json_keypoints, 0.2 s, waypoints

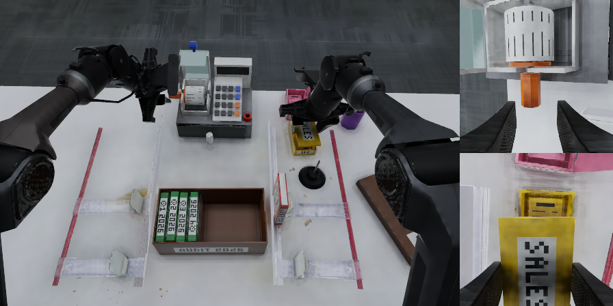R 475 -224 82, 9 7 -99, 8 -100 -7, 53. L 548 112 123, 47 -28 -84, -87 3 -50, 32. Camera 13 -38 692, 54 0 -84, 0 -100 0
{"right": {"points": [464.1, -232.6, 201.0, 472.7, -187.8, 84.2, 478.2, -260.0, 79.4]}, "left": {"points": [491.2, 145.7, 223.2, 525.2, 113.2, 109.8, 570.3, 111.5, 135.7]}}

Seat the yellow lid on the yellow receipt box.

{"right": {"points": [472.5, -231.1, 197.8, 486.4, -192.9, 80.7, 489.8, -254.8, 77.4]}, "left": {"points": [491.1, 145.7, 223.2, 525.2, 113.3, 109.8, 570.3, 111.6, 135.8]}}
